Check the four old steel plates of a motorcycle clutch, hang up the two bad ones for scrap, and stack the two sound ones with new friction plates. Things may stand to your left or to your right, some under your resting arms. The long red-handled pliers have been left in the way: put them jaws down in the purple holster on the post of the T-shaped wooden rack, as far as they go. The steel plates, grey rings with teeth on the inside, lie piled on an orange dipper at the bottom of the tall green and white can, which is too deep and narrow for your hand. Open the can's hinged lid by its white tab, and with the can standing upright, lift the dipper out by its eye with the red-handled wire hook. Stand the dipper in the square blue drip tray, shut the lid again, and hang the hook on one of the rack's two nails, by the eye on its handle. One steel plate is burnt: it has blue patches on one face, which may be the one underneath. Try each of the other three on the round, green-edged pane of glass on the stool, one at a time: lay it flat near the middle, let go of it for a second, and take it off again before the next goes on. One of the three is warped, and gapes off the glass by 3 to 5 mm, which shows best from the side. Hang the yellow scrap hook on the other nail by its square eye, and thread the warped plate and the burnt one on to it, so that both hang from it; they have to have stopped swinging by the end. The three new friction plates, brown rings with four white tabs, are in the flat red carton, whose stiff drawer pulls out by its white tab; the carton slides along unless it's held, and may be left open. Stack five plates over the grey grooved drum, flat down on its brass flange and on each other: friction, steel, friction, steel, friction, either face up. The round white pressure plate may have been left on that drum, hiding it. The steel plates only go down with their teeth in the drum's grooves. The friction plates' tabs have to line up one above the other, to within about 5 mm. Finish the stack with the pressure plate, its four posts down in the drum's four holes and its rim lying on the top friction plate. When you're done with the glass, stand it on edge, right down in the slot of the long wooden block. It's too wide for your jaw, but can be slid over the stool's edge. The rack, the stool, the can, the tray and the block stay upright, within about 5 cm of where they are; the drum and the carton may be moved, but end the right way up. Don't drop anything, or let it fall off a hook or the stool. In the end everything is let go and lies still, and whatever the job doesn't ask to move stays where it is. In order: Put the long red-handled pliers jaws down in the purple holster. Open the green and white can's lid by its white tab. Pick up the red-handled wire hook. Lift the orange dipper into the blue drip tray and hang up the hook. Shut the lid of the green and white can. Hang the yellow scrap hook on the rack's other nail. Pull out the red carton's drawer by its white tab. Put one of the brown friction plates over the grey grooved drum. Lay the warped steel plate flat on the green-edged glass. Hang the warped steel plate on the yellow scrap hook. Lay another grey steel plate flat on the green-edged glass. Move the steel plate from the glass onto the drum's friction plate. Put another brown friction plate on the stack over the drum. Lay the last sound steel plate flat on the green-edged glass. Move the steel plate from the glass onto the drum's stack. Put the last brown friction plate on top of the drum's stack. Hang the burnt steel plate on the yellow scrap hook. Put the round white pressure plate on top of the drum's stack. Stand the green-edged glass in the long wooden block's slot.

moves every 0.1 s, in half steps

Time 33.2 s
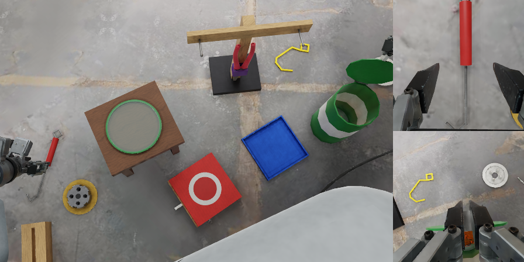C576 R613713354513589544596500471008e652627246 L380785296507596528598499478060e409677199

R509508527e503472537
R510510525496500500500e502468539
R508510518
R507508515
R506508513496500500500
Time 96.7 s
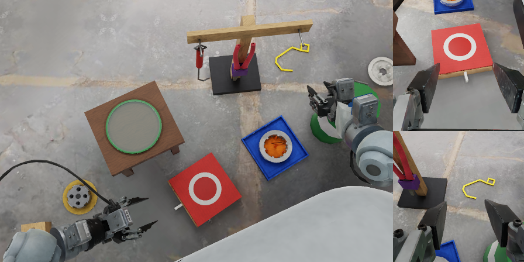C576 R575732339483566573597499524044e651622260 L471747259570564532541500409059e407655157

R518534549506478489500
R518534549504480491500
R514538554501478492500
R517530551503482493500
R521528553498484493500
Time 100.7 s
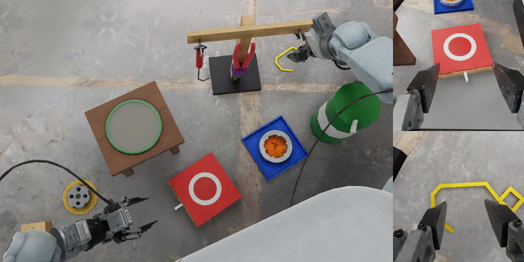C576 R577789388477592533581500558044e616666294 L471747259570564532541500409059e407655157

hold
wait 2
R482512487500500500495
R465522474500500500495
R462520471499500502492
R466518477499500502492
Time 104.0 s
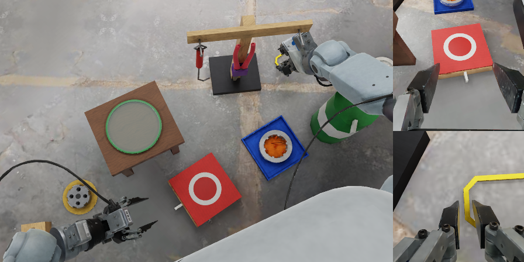C576 R567800381476591533582500558011e611672293 L471747259570564532541500409059e407655157

R503502499500500500484
R503502499500500500495
R503502499501500498494
R503502499499500497494
hold
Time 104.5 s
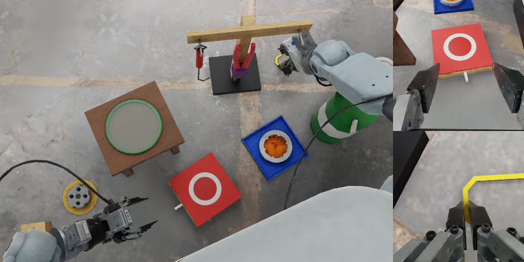C576 R567800382477591533582500558006e611672293 L471747259570564532541500409059e407655157

hold
hold
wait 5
R506490500
R510476502
R508468501504500500494
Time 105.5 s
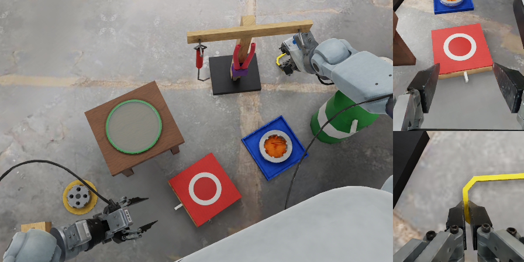C576 R568798381477592533582499558006e613671292 L471747259570564532541500409059e407655157

R503468497510502497494
R491476478517502494494
R483478466522502491494
R474484450528502489494
R471484446533504487494
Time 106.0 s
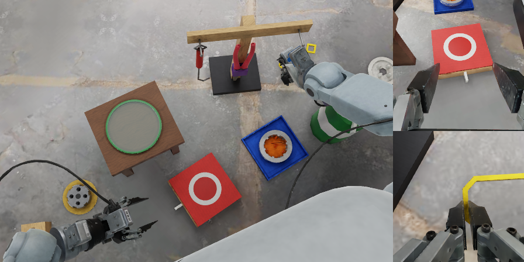C576 R568793376487587548582483554006e621670284 L471747259570564532541500409059e407655157

R469486439531502486494
R467484441531500486494
R475478448530498488494
R480478445530494490494
R489470451528490487494
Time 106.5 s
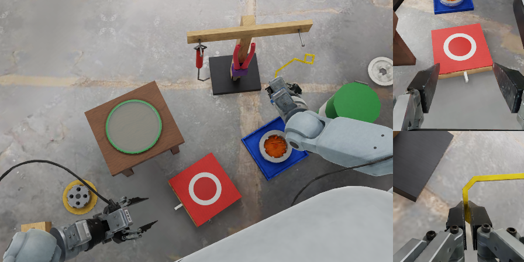C576 R563788363497568574577454545006e623674272 L471747259570564532541500409059e407655157

R490468452526488486494
R492460459528484489494
R498458461525480490494
R505454463524478488494
R506450468524476488494
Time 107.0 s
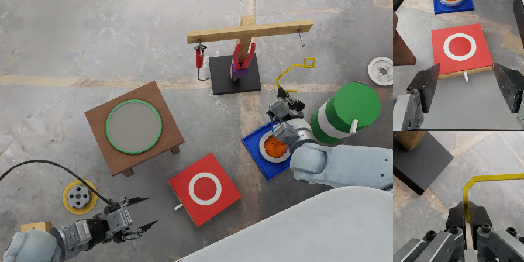C576 R562778354491550586564437543006e626673268 L471747259570564532541500409059e407655157

R504450467523476489494
R508450467524476488494
R506448466524476488494
R506448466524476488494
R506450468524476488494e523474489
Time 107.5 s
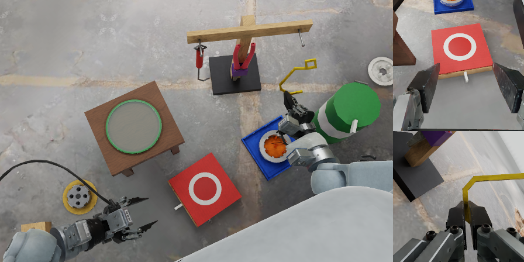C576 R562763345473530592544419539006e633665267 L471747259570564532541500409059e407655157

R508450469523476489494e521474489
R511450472524478488494
R514448475526478486494
R510454478523482485494
R511458487520486482494
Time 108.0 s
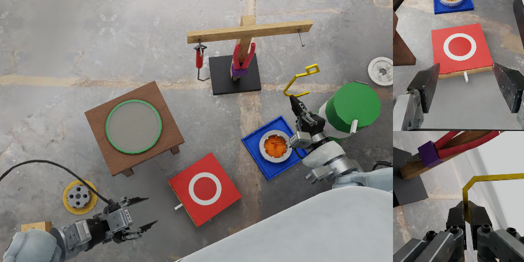C576 R564751339458515590527408528006e637660266 L471747259570564532541500409059e407655157

R506456500519494479494
R505456508517500478494
R500458517515506478494e511488489
R502458529515512476494e506496485
R503458533515516476494
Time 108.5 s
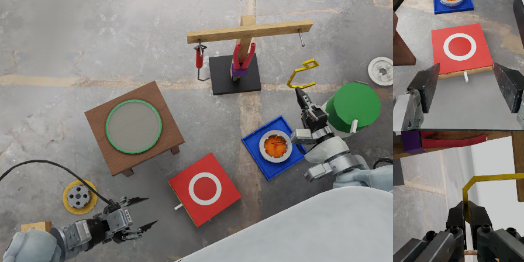C576 R565742342465511593505401513006e639656266 L471747259570564532541500409059e407655157

R498460533515516476494
R497474520509508486494
R494484511
R500492506
R500492504
R499492504
R499492504
R498492506
R500492506
R500492504
R500492504
R499492504
R499492504
R500492504
R498496516
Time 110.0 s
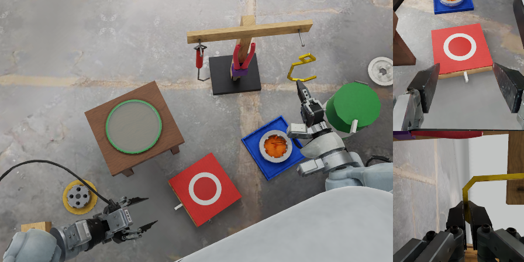C576 R565739345471509595496400509006e639657266 L471747259570564532541500409059e407655157

R498500529501498503495
R497500535501496503494
R499500536
R499500532502498501494
R499500530
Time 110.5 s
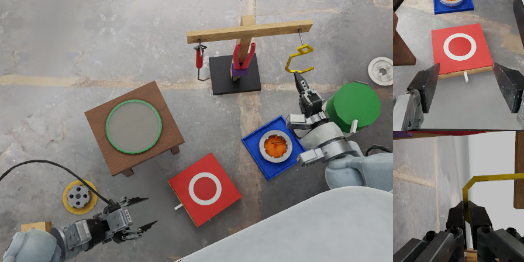C576 R564740351468509594497400509006e638658268 L471747259570564532541500409059e407655157

R498500527
R496498526
R496498526
R498498527
R498498529e496508494
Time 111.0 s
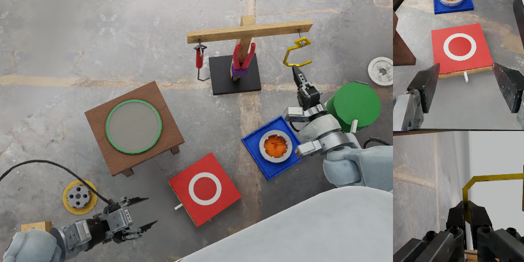C576 R563742358468509594497400509006e636659269 L471747259570564532541500409059e407655157

R498498527e496508492
R502498522
R504500518
R500496517
R500498513
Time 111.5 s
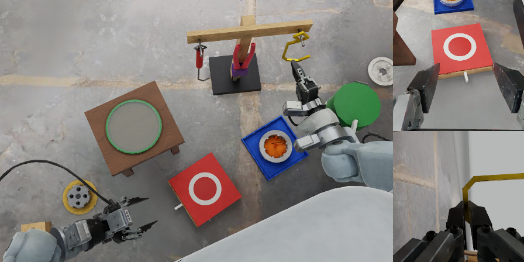C576 R563743361468509594497400509006e635661269 L471747259570564532541500409059e407655157

R498504510
R500506511
R502502507
R500498504
R499494504
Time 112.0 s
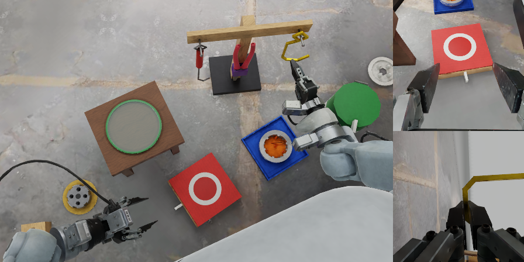C576 R563744362468509594497400508006e634662269 L471747259570564532541500409059e407655157

R499494504
R499494504
R499494504
R499494504
R499496502
R499496502
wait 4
R502498501500500500520
R502498501500500500520
R502500501500500500517
R500502500500500500505
hold
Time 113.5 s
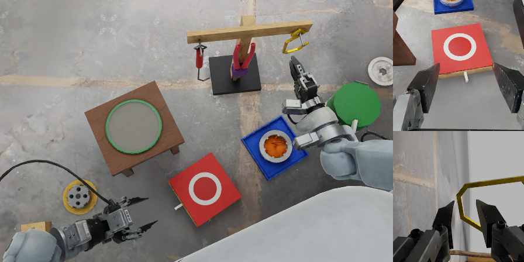C576 R563743363468508594497400508025e634662269 L471747259570564532541500409059e407655157

hold
hold
hold
hold
hold
